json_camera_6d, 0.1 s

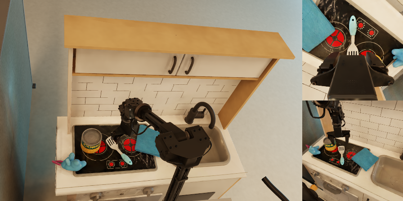R -92 111 926, -23 63 74, -69 43 -58, 51. Camera 879, 23 -62 -75
{"arm": {"position": [-0.092, 0.111, 0.926], "rotation": [0.688, 0.643, -0.335, -0.689, 0.433, -0.581], "gripper": 0.051}}

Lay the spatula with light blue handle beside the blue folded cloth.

{"done": true}
